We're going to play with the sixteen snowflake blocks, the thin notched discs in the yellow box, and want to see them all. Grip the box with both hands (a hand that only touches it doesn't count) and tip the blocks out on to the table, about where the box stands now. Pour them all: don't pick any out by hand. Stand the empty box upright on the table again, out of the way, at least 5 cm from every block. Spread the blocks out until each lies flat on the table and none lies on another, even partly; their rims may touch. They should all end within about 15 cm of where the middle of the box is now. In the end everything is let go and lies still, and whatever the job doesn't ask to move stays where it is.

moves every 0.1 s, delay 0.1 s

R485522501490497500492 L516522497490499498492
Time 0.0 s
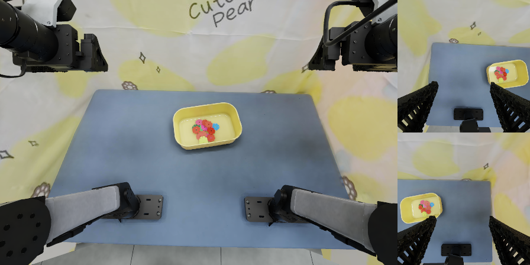C563 R573561321502587549600501496094 L435561323501588548600499498094

R471544502479495501492 L533545493481497496492
R460565503470493501487 L546564490472496495486
R460574500465495500491 L547570488468492494491
R462573494463496499486 L543568486468489495487
R463569491464497498491 L543566484468488496491
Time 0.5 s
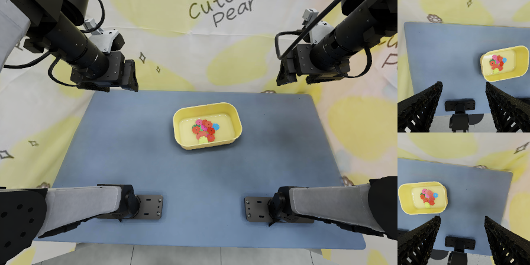C563 R558580326494597525600504508076 L451581321507597522600494496076

R463568490464496498487 L545565483468488496486
R462568487463496498491 L547564485469489495491
R461567486462495498487 L550565485469489494487
R460564485461495499491 L553564485468489493491
R472537486472497500495 L538542488477491494495
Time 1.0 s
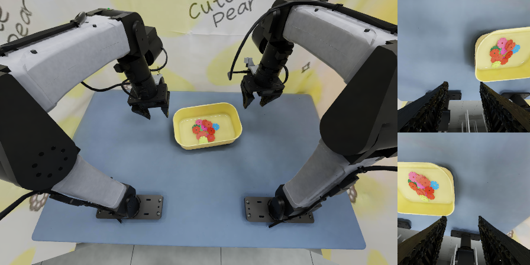C563 R542610328496598481598507516055 L469609317508598482600493507056

R486511486483500500500 L523519490487492495500
R497490484491502500500 L510500491494494496500
R500485485493502499500 L505495491496495498500
R501486484493502499500 L503495490495496498500
R501487483492502499500 L502495490495497499500
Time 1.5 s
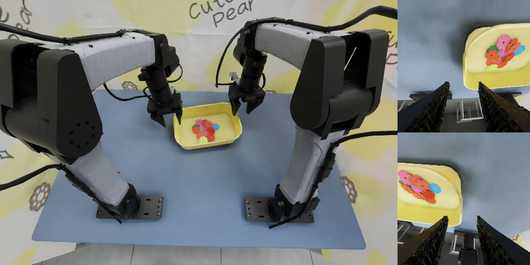C563 R536620328496595469598510517053 L476618317512595472599491512053

R501487483492502499500 L501495489495497499500
R501486484493501499500 L501495489495498499500
R501487484493501499500 L501495489495498499500
R501487484493501499500 L501495489495498499500
R501487484493501499500 L501495489495498499500
R501487484493501499500 L501495489495498499500
R501487484493501499500 L501495490495498499500
R501487485493501499500 L500495490496498500500
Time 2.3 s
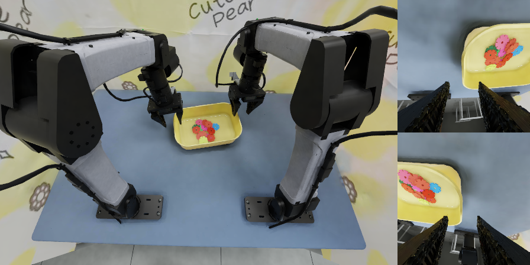C563 R536619328496595468598510517053 L477617316514595471599490514053

R501489487494501499500 L499496492497499500500
R501492489495501499500 L498496493
R501495490496500499500 L498496493
R501495491496500500500 L498496493
R501495491497500500500 L498496493
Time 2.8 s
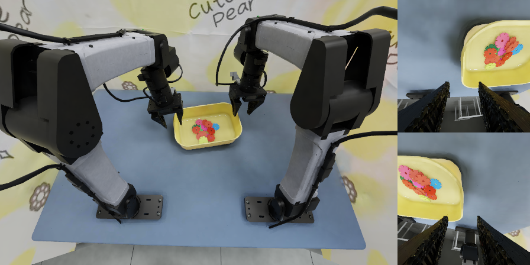C563 R536618326496594465598510516053 L477617316514594470598490515053

R501495492497500500500 L498496493
R501496492497500499500 L498496493
R501495492497500499500 L498496493
R502495492497500499500 L498497494
R502496492497500499500 L499497496
R501496492497500499500 L499498498
R502495492497500499500
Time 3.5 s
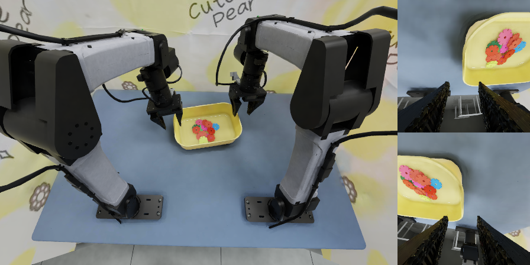C563 R536618326496594465598510515053 L477617314514594468598490515053

R502496492497500499500
R502496492497500499500
R500510490493499499500 L502513499495500499500
R498524488489499498500 L504527498490501498500
R498531488486498498492 L504534498487501498491
R498538487483498497492 L503539499485502498491
R499532489486498497479 L501531501489502498479
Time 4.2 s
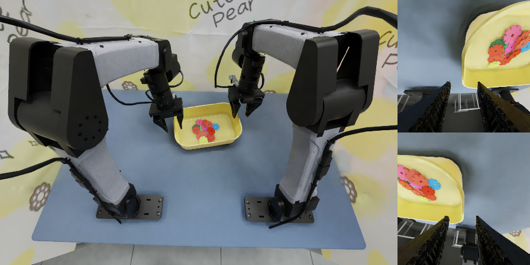C563 R536622325496592460598510515047 L477621313515590460598491516047

R500522491490499498483 L501522504493502497483
R500511494494499499463 L501514506497502497463
R500507495495499500472 L501510507499502498471
R500506495495499500490 L501508507500502498490
R501506495496499499500 L500507507
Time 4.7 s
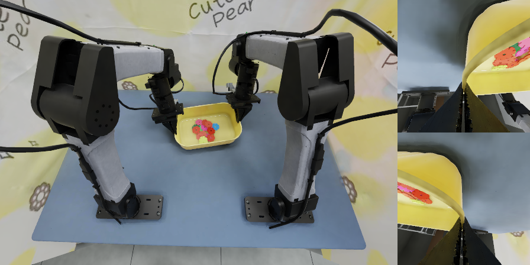C563 R535627324497589454598511515004 L478626311516587453598491516003

R501498497506501500500 L499499512510503501500
R500490499517502501500 L497491516521504503500
R499484501527503503498 L496485520531505504498
R497479505534504503498 L495480524538504506498
R497481508537505502498 L495483527541503507498
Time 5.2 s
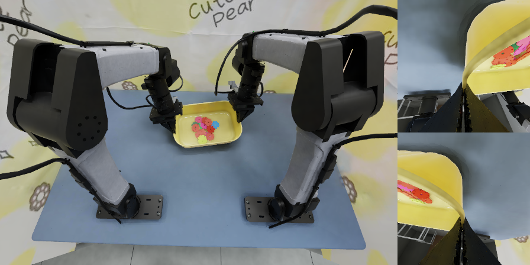C563 R535621322492596472598513515003 L477621312515594470599488510003

R497487509537505502498 L495488528541503507498
R498492510537506501498 L497491529541502507498
R498492513539506501498 L497490531543502507498
R498492514541506501498 L498490532545502506498
R498491515542507500498 L498488533546501506498
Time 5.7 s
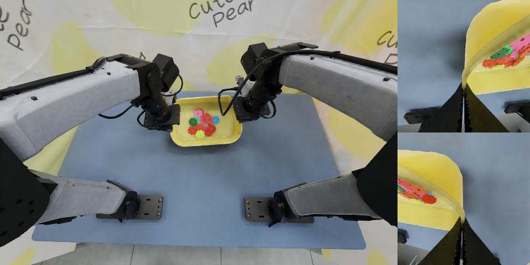C563 R534616318487599509598511515003 L475617311511599506599489500003

R499491516543507500498 L498487534547501505499
R499490517544508500498 L498485535548501504499
R499490517545508500498 L498484534549500503499
R500488516546509500498 L499481533550500503499
R501485516547509500498 L500477532552499502499
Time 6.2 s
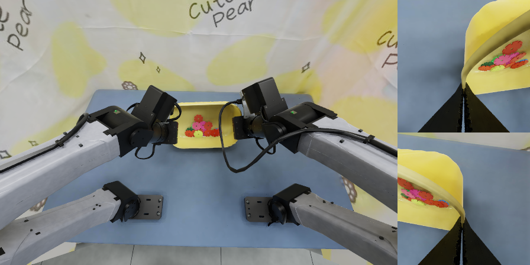C563 R532618313487586550599506515003 L474620310511588546599493490003

R501481514548510500498 L500472530552499501498
R502475515548509500498 L501464527552498501498
R503469515547508501498 L502457525551497501498
R505461513541508501498 L503449521545497501498
R505455510535507502498 L504443517539497501498
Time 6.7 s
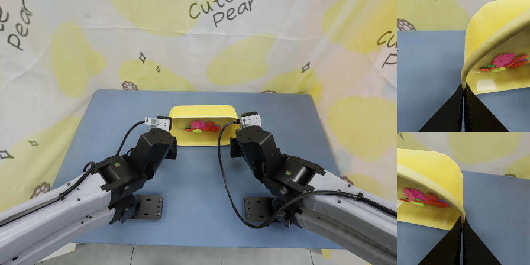C563 R531620311488556582599499514003 L472623310513559580599498485003

R505456527529507502498 L504444532533497501498
R505464543524506502498 L504451547528497500498
R502469537519505503498 L505457541523498499498
R501467523518503504498 L505456527521499499498
R503466527520503503498 L504456531522499499498
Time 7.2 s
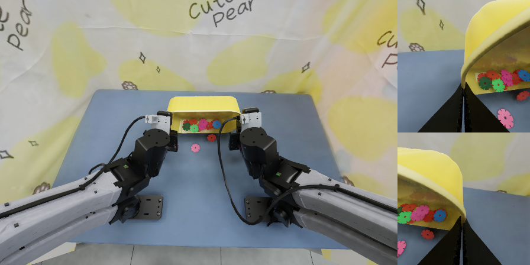C563 R532615319491539592599496511004 L473618319511542590599503487003

R504475539519503503498 L504464543521499499498
R502480533517502503498 L506470537519500498498
R502476520517503504498 L507467525519501498498
R504462526521503502498 L507453532523501498498
R505465538520504502498 L506457543523500498498
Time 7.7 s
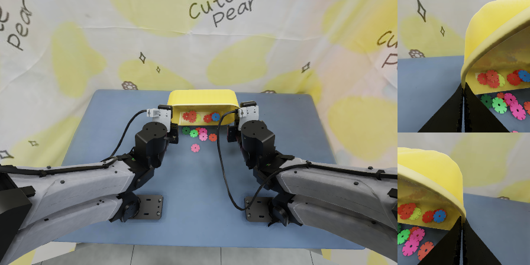C563 R531615327490533594599496512004 L472618326510536593599504488003

R504471531519503502498 L507463536522500498498
R503466521521503503498 L507459525523500498498
R504460525524503502498 L506452531527500498498
R505464536524503502498 L506456541527500498498
R504469529522503502498 L506461535525500497498
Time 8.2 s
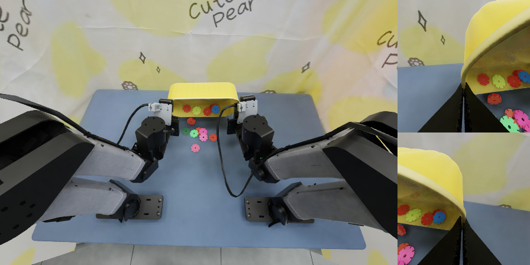C563 R532616335490526596599495512004 L473619335510529595599505488003

R502463519523503502498 L507456523526501497498
R502451518525503502498 L507444523527501497498
R503445526525503501498 L507438531527500497498
R503447525522504501498 L508440529525500497498
R502450519520503501498 L509444523522500497498
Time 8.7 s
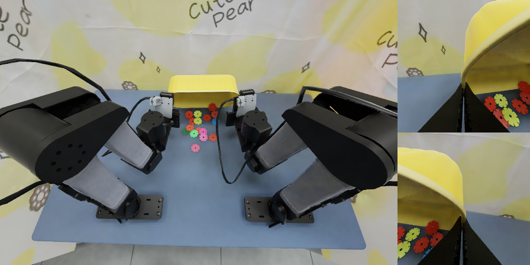C563 R531612343490514599599495511004 L473614343510517598599507489003

R504462509515503501498 L508456513518501497498
R503468505513503501498 L508462509516501497498
R503469505513503501498 L507463509515501497498
R503469504513503501498 L507463509515501497498
R503469504513503501498 L508463509515501497498
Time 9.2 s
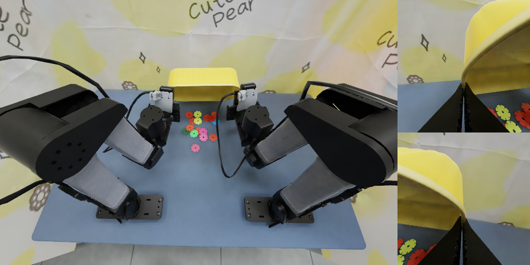C563 R532609346490510599599494510004 L473611346509513599599508489003

R503469504513503501498 L508463509515501497498
R503469504513503501498 L507463509515501497498
R503469504513503501498 L507463509515501497498
R503469504513503501538 L506463509515501497498
R503468504513503501538 L505462510515501497498
R503470498512503501525 L504460513515500496499
R505475489510503502500 L504458516515500495499
R506475472503500501500 L499461515504500495499
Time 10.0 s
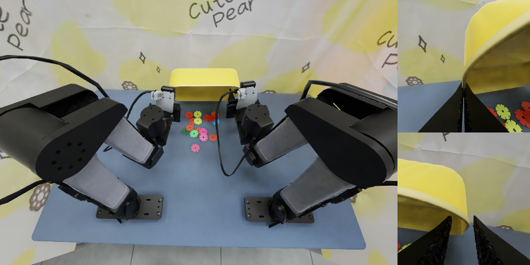C563 R531606347491506599599492509040 L474611346511513598599510487003

R508476457495497499500 L493465513492499495499
R508478457488495496510 L476470508482498495499
R505492466480494493510 L465485504473498495499
R501519474470492488511 L457509497464499497499
R497530478465490485506 L457524491459500498499
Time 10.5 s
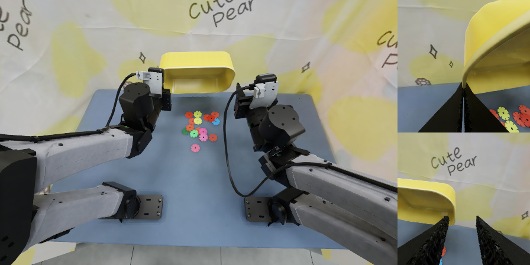C563 R534587334487503599599494513051 L465602348509530595599506489003

R495527475465490486508 L460522486459502497499
R494523472467490488506 L462512484462503496499
R491522471468490489509 L462500484465504497499
R489522470470490490506 L463497485466505497499
R484523471471490491509 L462502482464506498499
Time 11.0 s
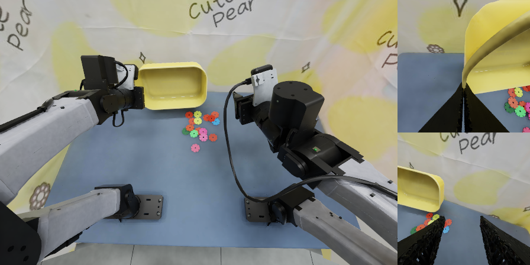C563 R531588327479538590595488528065 L444609342506575566600498494003

R482523473472491492506 L461506479463506498499
R481523475473492492509 L459509475463507499499
R481523477474492492506 L458509474464507499499
R482521477475492493509 L457514471464507499499
R482518477477493494506 L455517470463506499499
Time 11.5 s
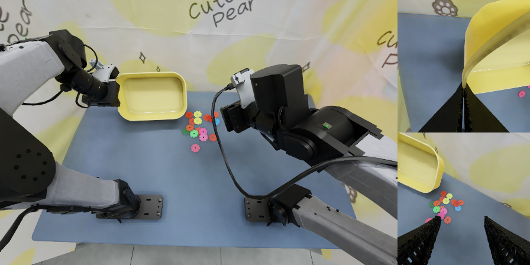C563 R523593318474568569589489545079 L427611333509597522600492496003

R482516478478493495509 L451521467462506500499
R482518479477493494506 L449524464461506501499
R488524484477493494509 L448526461461506501499
R492528487477493494506 L448526458460506501499
R497522490483495496500 L463523467467506500499
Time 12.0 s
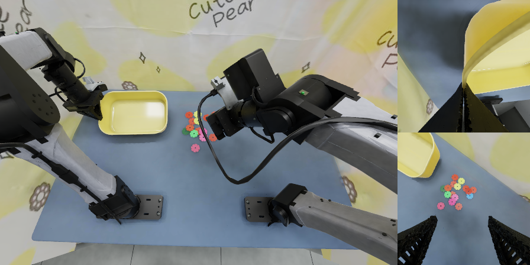C563 R516599311475586545583495556092 L408620323511596476599488500003

R499513494490496498500 L478520477474506501499
R500504497496498500500 L486516485482508503499
L486515491489507504499
L487514496492507505535
R500500502 L487514498494506505535
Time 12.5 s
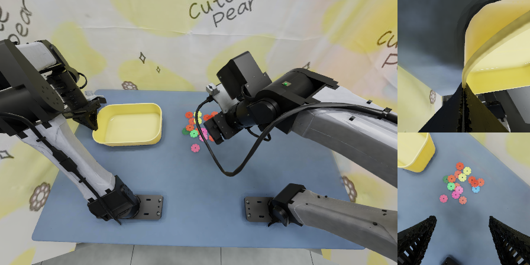C563 R516604309476591534580499559094 L404625316515588455599485503008

R500500503 L488513499495506504522
R500500503 L491511501496505502500
R500500502 L491483503506504502509
R500500502 L490456505515502502509
R500501502 L495439507527513494508
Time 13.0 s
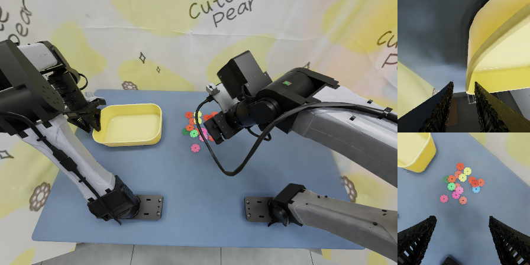C563 R516604309476591534580499560094 L402625316512588454599487501042

R500501502 L501429507536524486500
R500501502 L522445508539535479505
R500501502 L542466512539542475500
R500501502 L559485516539545473506
R500501502 L562493522542545473500
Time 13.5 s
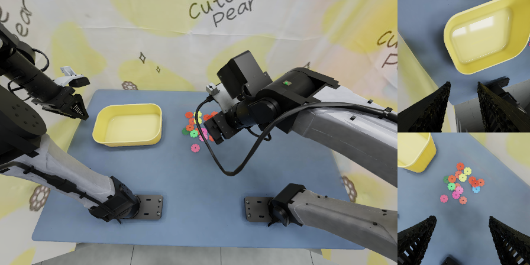C563 R516604309476591534580499560094 L408603316522597490592476468051

R500501502 L561492528547545474505
R500501502 L561489531551544475500
R500501502 L562486532552544475505
L563484531553543475500
L543486526541531482500
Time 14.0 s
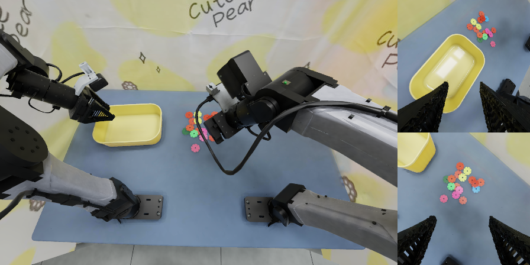C563 R516604309476591533580499560094 L433601319557581513553476419058

L524489520529519489500
L508491517520509495500
L503495513513505498500
L501498511510503499500
L500499509508502499500
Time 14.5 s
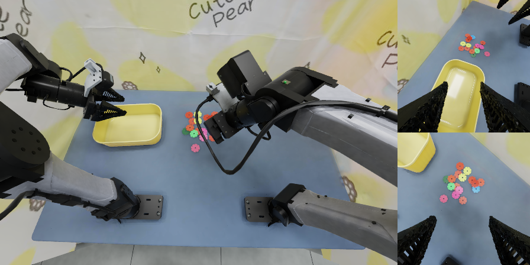C563 R516604309476591533580499560094 L441598323570569519534492406059

L500499508507502499500
L500499508506502500500
L500499508506502500500
L499499508506501500500
L499499508506501500500
L499499508506501500500
L499499508506501500500
L499499508506501500500
L500499507506502500500
L500499507506502500500
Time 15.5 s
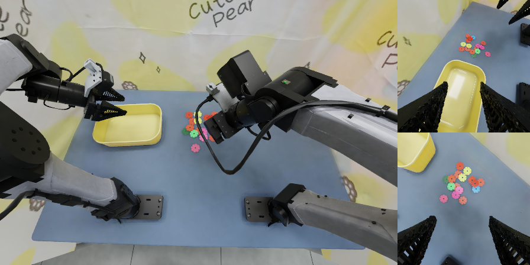C563 R516604309476591533580499560094 L441598323570569520533494406059

L500499506505501500500
L499499506504501500500
L500499505504501499500
L499499505504501499500
L500499505504501499500
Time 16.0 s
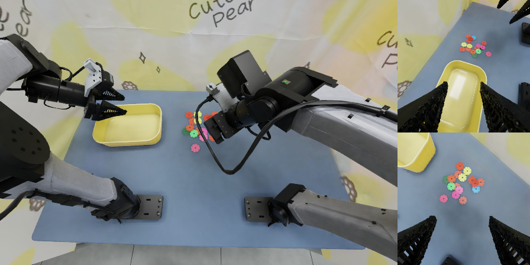C563 R516604309476591533580499560094 L441598323570568521533496406059

L500499505503501500500
L500499505503501500500
L500499505503501500500
L499500505503501500500
R490516502489503493460 L499500505503500500500
R479533504477505485460 L499499505503500500500
R475551502470508480473 L499499505503501500500
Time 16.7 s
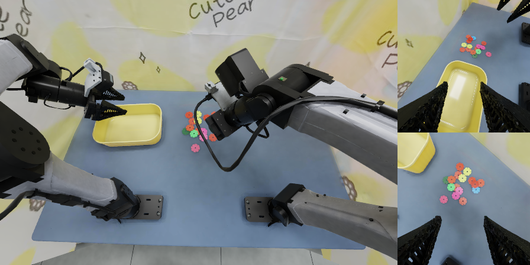C563 R514605311478593531581500559065 L441598323570568521533496406059

R480563492468509478494 L499499505503501500500
R493566482473510480500 L499499505
R497563483479511484500 L499499505
R502548482486508489500 L499499505
R503532485492506493500 L499499505
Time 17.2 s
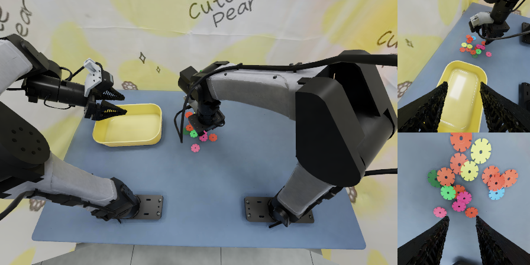C563 R505631315501600500586499551049 L441598324570568521533496406059

R501517489497503497500 L499500504
R502515489498502498500 L499500504
R505518486496501497500 L499500504
R507520483495501496500 L499500503
R508522482494501495500 L499500503
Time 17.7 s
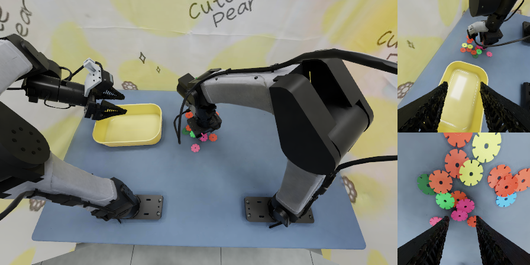C563 R503636316501600500587500549049 L441598324570568522532498405059

R509522483495501495500 L499500503
R508521483495501495500 L499500502
R509519482495501495500 L499500502
R508517483495501495500 L499500502
R509517482494501495500 L499500503
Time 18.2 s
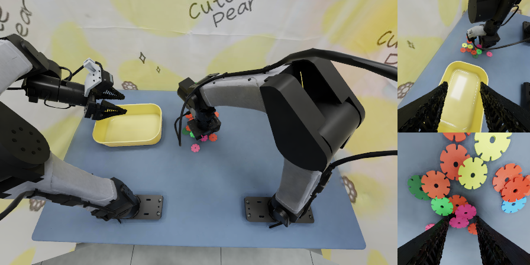C563 R503640316501600499588500548049 L441598324570568522532498405059

R510517481494500495500 L500500503
R510517481494500494500 L499500502
R510517481494500494500 L499500502
R510517481494500494500 L499500502
R510517481494500495500 L500500502
R510517480494500495500 L499500502
R510517481494500495500 L499500502
R510517481494500494500 L499500502
R510517481494500494500 L499500502
R510517481494500494500 L499500502
R510516481494500495500 L499500502
R510517481494500495500 L500500502
R510516481494500495500 L499500502
R510517481494500494500 L499500502
R510517481494500494500
R510517481494500494500
R510517481494500495500
R510517480494500495500
R510517480494500495500
R510517481494500494500
R510517481494500494500
R510517481494500494500
R510517481494500495500
R510517481494500495500
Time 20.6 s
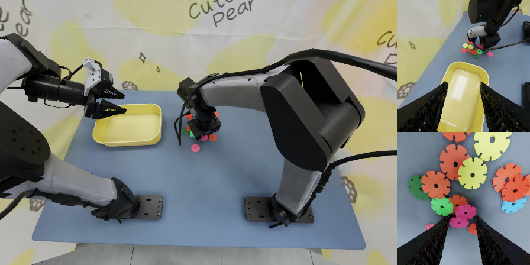C563 R503640316501600499588500548049 L441598325570568523532499405059

R510517480494500495500
R510517481494500494500
R510517481494500494500
R510513481494500494491
R510509481494500494491
R510509480493500494480
R509509481494500495485
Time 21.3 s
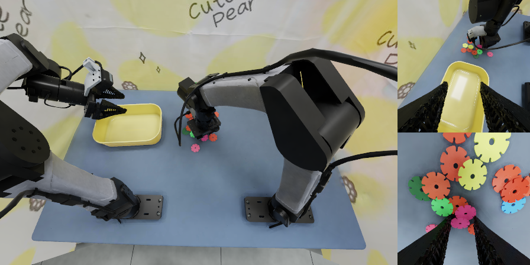C563 R503640316500600500588500548037 L441598325570567523532498405059

R511491477494500495492
R513473473494500494494
R520481456495500496494
R525490441498500498494
R524504447498501498504
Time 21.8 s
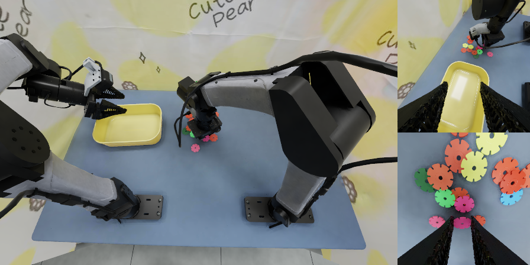C563 R505636312501600499587500549032 L441598325570567523532498405059

R516515465497502497500
R507517487498502498514
R505519490498502498507
R508522487497501496509
R510524485496501495500
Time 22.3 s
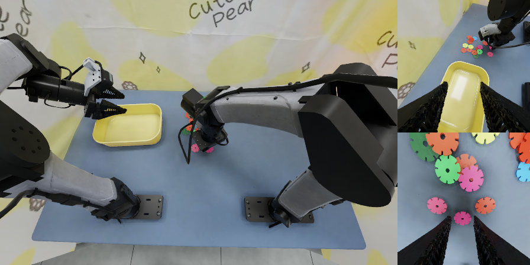C563 R507638304499600501587501549041 L441598325570567523532498405059

R510519485496501495500
R510514485496501496500
R511514484495501495500
R511515484495501495500
R511514484495501495500
R511514484495501495500
R511514484496501495500
R511514484496501495500
R512490487495501495500
R512466490495501495500
R514465519495491495506
R517469546494480496506
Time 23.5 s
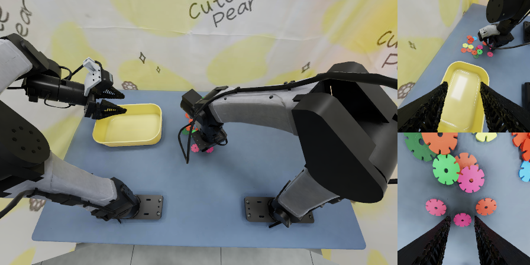C563 R505634307498600501587501550047 L441598325570567523532499405059

R524487556493472495500
R528507546489465491500
R525519522487460490500
R519518512488459492500
R515518497489469494500
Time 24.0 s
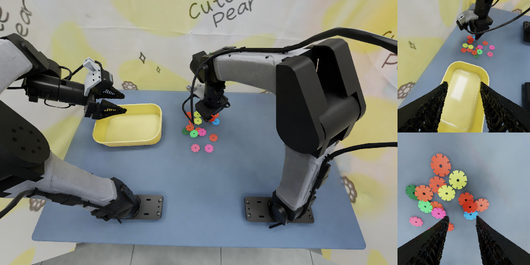C563 R509631333498600502569500572050 L441598325570567523532499405059

R513518489491480494500
R512519482491489494500
R510519482492494495500
R510521483492497495500
R510522483493498495500
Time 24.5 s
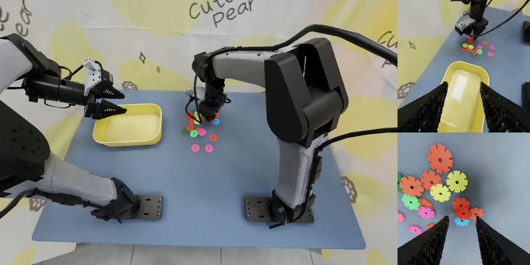C563 R511635336499600499553501585050 L441598325570567523532499405059

R510524483493499495500
R510525483494499495500
R509526484494499496500
R509526484494499496500
R508522484494499496500
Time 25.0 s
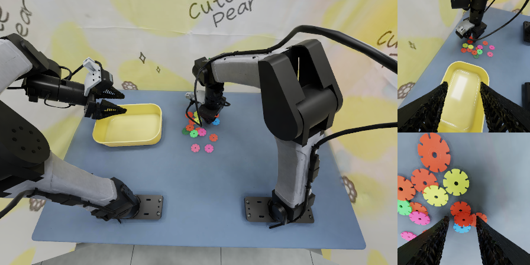C563 R511639335500600499552501585050 L441598325570567523532499405059

R510521483493499495500
R510521483493499495500
R510521483493499495500
R510521483493499495500
R510521483493499495500
R510521483493499495500
R510521483493499495500
R510518483493499495493
R510516483493499495493
R510516482493499495479
R509515482492499496482
R513494481492499496490
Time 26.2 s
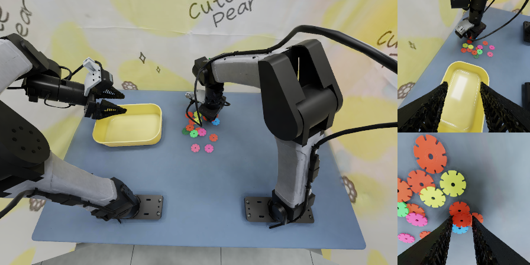C563 R511639336500600501552499585034 L441598325570567523532499405059

R517472480491499496494
R528473481492499496494
R538476483494500497494
R544491484496500499504
R547508481496499499500
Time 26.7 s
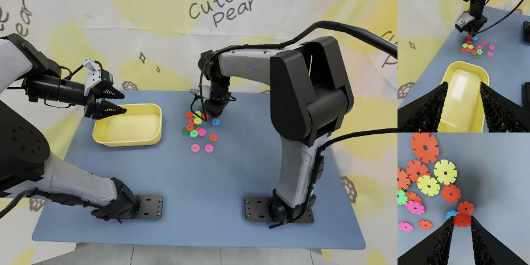C563 R517634337500600500553500585032 L441598325570567523532499405059

R533519480495498498500
R515520486497497499500
R503515490499497500514
R501516490498497500507
R502520486496498499509
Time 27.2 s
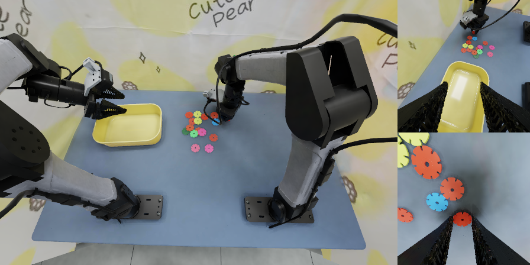C563 R527638336501600500554500584038 L441598325570567523532499405059

R502523485495498499500
R502522483494498498500
R503520481493499498500
R503520480493499498500
R504520480493499498500
R504520480493499498500
R504520480493499498500
R504520480493499498500
R504520480493499498500
R501496480493499498500
R497472481493499498500
R472470484492484497513
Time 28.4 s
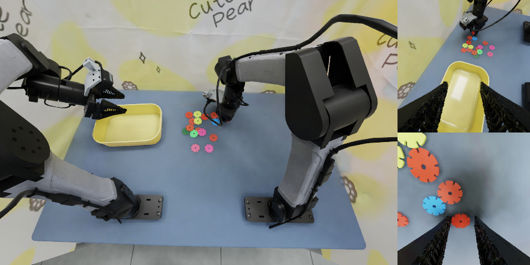C563 R527639337500600502553498585044 L441598325570567523532499405059

R445471487492469497513
R440491483491457496507
R454517473486452493500
R487531469485466491500
R504528473487480492500
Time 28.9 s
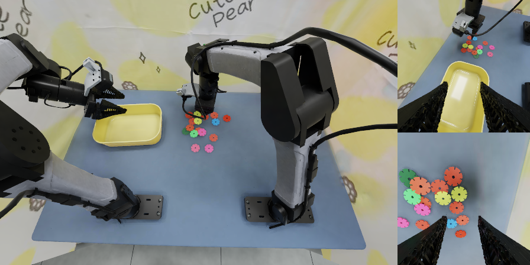C563 R504632341498600504515496599056 L441598325570567523532499405059

R510520478490490494500
R509518479491494495500
R509522479491497495500
R509524479491498495500
R509527480492498495500
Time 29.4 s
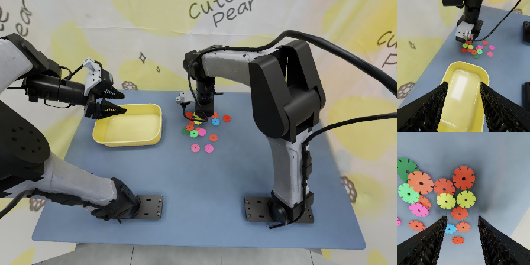C563 R504636339500600501503499600056 L441598325570567523532499405059

R508527481493499496500
R507528482493499496500
R507528482493499496500
R507524483493499496500
R507523482493499496500
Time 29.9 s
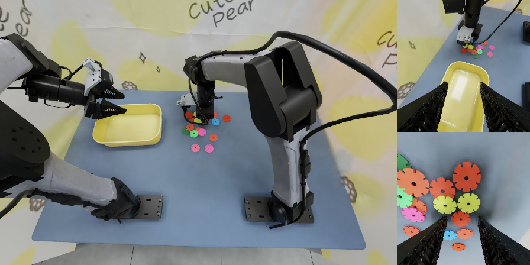C563 R505640339500600500503500600056 L441598325570567523532499405059

R507523481493499496500
R507523481493499496500
R508524481493499496500
R508524482493499496500
R508524482493499496500
R507523481493499496500
R507518481492499495492
R508512481492499495492
R508512482492499495472
R508512483493499495476
R508493486493499495487
R509474490493499495494
